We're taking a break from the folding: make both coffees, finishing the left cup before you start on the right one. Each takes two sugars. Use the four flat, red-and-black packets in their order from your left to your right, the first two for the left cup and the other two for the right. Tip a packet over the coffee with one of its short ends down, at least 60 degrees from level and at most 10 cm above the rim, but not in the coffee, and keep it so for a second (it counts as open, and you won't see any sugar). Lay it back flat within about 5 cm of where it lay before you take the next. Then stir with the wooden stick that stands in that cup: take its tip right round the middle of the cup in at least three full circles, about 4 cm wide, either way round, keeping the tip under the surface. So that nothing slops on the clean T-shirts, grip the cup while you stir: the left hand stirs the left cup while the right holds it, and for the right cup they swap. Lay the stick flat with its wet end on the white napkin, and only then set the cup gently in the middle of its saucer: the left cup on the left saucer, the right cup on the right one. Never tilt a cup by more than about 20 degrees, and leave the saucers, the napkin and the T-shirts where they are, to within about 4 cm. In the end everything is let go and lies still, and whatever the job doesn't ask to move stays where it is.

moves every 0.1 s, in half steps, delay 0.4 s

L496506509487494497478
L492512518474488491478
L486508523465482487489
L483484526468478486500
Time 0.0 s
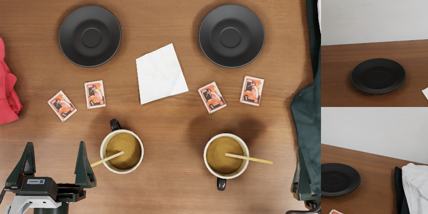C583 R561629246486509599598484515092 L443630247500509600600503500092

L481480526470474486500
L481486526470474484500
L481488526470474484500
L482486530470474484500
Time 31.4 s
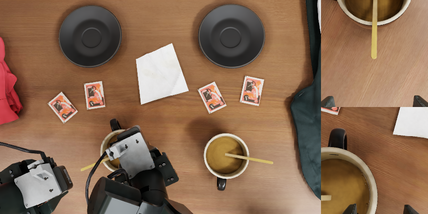C583 R478653245477582553591498542034 L439644229540590519545498411055

R489496508 L519510494501504494500
R489496508 L519510492501504494500
R490496510 L517510492499504494500
R490496510 L517510492499504494500
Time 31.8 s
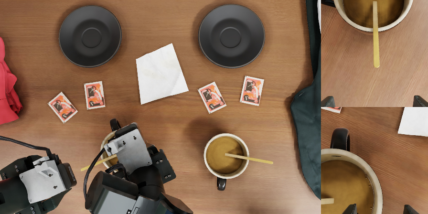C583 R477655245477583551591499542034 L440645230541589518543498410055

R491496508 L513506495
R495498503 L509504496
L504500499
hold
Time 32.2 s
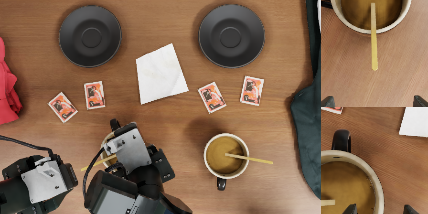C583 R476654246477583551591499542034 L441646230543589517542497409055

hold
hold
hold
R502514508 L509516506502498502487
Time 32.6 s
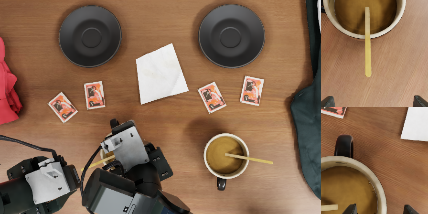C583 R476654247477583551590499543034 L443646229544588516541496409055

R501530516 L517532513502498502487
R503528514 L517528505498496498493
R508536509 L517526503493494497500
R507536505 L516528507493494497500
R511542504 L516530507493494497500
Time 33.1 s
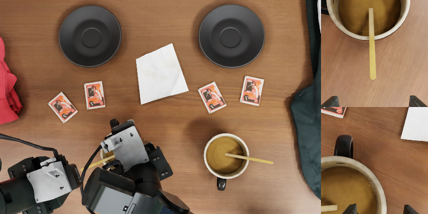C583 R475655247476582551590499543034 L443648231543588519540500408046

R516540499497500495500 L511524502491492498500
R519540494495500495500 L510520500491492498500
R519538492497500495500 L509518502493492497500
R519540492497500495500 L508520500493494497500
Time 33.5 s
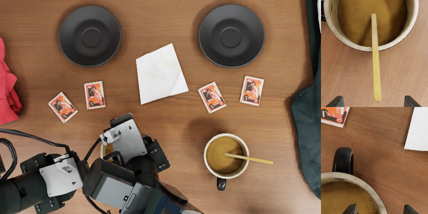C583 R474658251475581552590501543034 L446653233543588519539501408043

R519542492496500493500 L508522500491494498500
R519542494496500493500 L508522500491494498500
R519540494497500495500 L508520500493494497500
R521536492497500495500 L504516499494494499500
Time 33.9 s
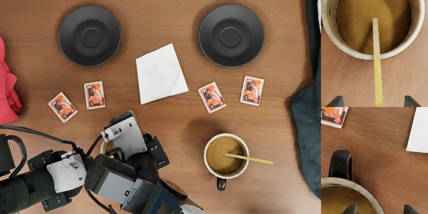C583 R473660252474581552590501543034 L448655234543588520540501408043

R520530490496500493500 L502512498494494499500
R520528490497500495500 L502508498494494499500
R518524490497500495500 L499508496494496499500
R518524490497500495500 L499506496494496499500
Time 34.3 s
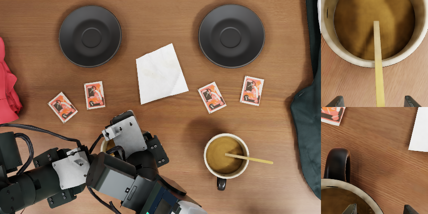C583 R473662252474581552590501543034 L449657234543588519540500408043

R520524490497500495500 L497506496494496499500
R515518493 L498506498
R509510496 L498504498
hold
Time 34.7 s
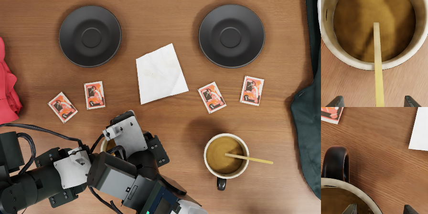C583 R474664252475582552590500543034 L449658234543588519541500409043

hold
hold
hold
hold
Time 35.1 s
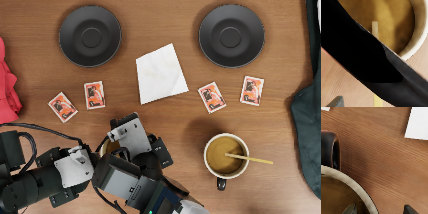C583 R476666251477583551590499543034 L449658234544588518542498409043

R500482500 L491486496500500502513
R500466500 L484470493500500502513
R499452496 L476454495502502502507
R493432497503500505500 L470440510511502504500
R489416494504500509500 L468436515515504505500
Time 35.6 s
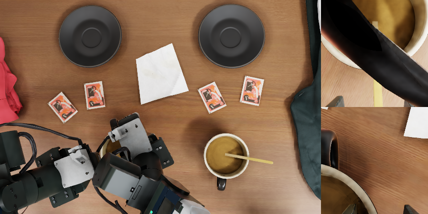C583 R476666251477583551590499543034 L449658234544588517542497409048

R486408491507500513500 L470438510515506505500
R479418498507502515500 L478452513515506505500
R474430503509502514500 L485468515513506505500
R474444503507502515500 L493478514511506504500
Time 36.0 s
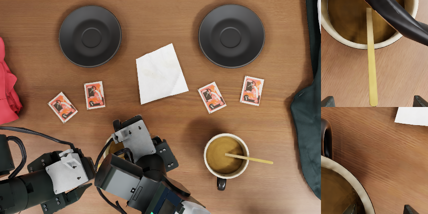C583 R480666249482586548590495543034 L447654230545588514544491411055

R476450503507502513500 L492480512509504504500
R476450503507502513500 L492482512509502504500
R476450503507502513500 L492482512509502502500
R478454503506502511500 L494486509509502502500
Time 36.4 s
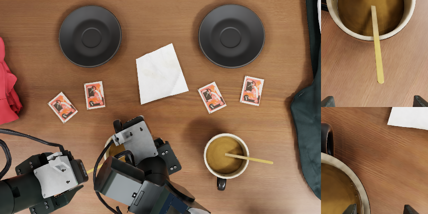C583 R481661248481586548590495543034 L445649230544588515543494410055

R486468503506502507500 L497490507
R496486503 L501494504
L500496502
hold
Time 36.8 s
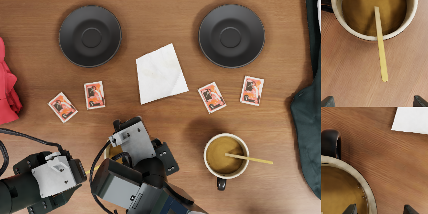C583 R478657248478584550590498543034 L444648232543589517542497409055

hold
hold
hold
R500518502 L514512497500496498487
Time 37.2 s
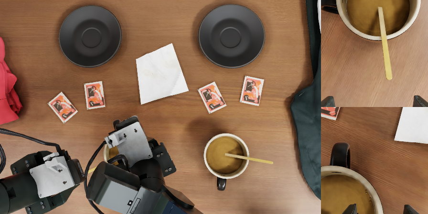C583 R478655248477583551591499542034 L444647232543589518542498409055

R503532505 L527524492500492498487
R503544505 L535538491498490498493
R515560501497498495500 L538548486491492496500
R524574497494498489500 L530548488489492494500
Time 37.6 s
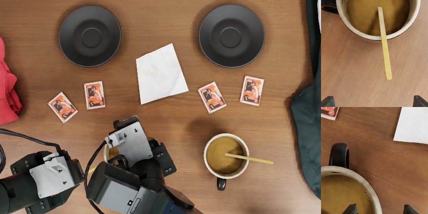C583 R477654249477583551591499542034 L444647232543589519542499409050

R525578495491498486500 L524544487487492495500
R523576493491498486500 L520538488489494496500
R523572495493498487500 L518536488489496496500
R523568495493498487500 L518538486489498498500
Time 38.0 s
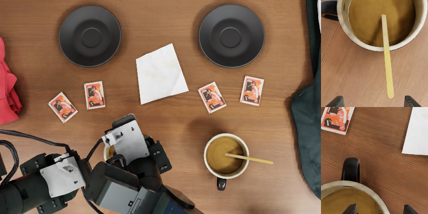C583 R475654250472579554591504542034 L448651233541588523544503410043

R525568495491498486500 L518538486489498498500
R523568495491498486500 L515538485489498498500
R523566495493498487500 L511534485489498498500
R523560495493498487500 L509530484487498499500
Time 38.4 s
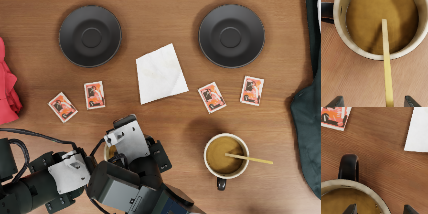C583 R474657250472579554591503542034 L449654234541588523545502411043

R527556494491498488500 L509526484489498498500
R527554494491498488500 L509524484489500498500
R527554492493498485500 L508524482490500500500
R527554492493498485500 L508524482490500500500
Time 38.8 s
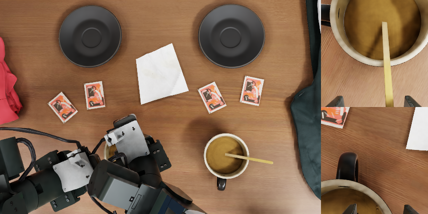C583 R474659250472580554591503542034 L450655234542588523546502411043

R521546494494498489500 L503518487492498500500
R512526498495498495500 L501512494
R504508499 L499506496
L500504498
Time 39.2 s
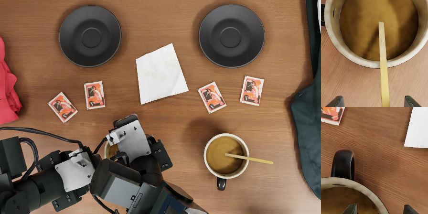C583 R475661250474581553591502542034 L451657233542588521545500411043

hold
hold
hold
R500500500500500500466 L500500500502502500460
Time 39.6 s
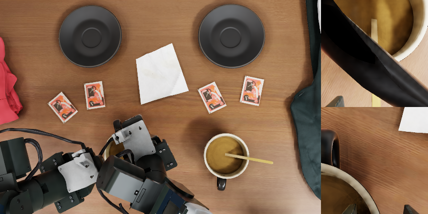C583 R478666250477583551591499542034 L451658232542588519546497411043

R500498500500500500466 L500500500502502500460
R500500500500500500488 L500498500502502500481
R500498500502500500491
R500500500502500500491
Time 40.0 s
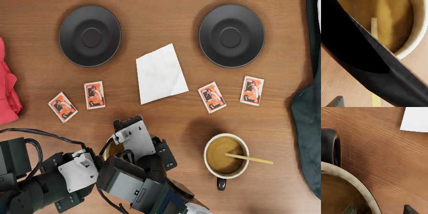C583 R478666250476583551590500543023 L451659232542589519546497411031

R500500500500500500491
hold
hold
hold
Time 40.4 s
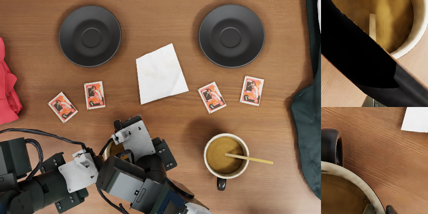C583 R477666249476583551590500543010 L451659232542589519546497411004

hold
L498490498498496498496
L495484495494492499496
L492478493485482497496
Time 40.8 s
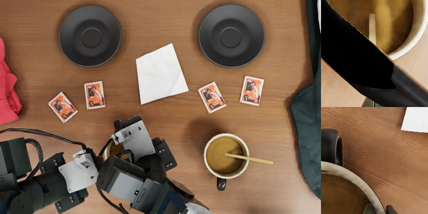C583 R477666249476583551590500543010 L451659232542589519546498411004

L491472498479472498496
L493472504473462499496
L493474508469458500496
L499478506467456501496
